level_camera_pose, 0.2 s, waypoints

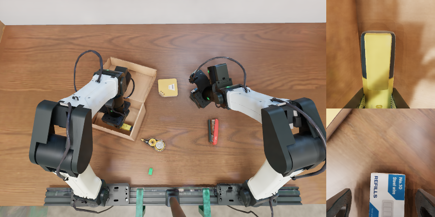R 140 766 324, -32 87 37, 76 1 64, 60. L -174 741 188, -10 95 -29, 30 30 91, 23. Camera 785, 0 95 32, 100 0 0
R535692331468587537576501564060 L456685297490595471530530591023

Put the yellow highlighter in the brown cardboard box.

R537697328470589535579502562019 L457691296490595469530532590036
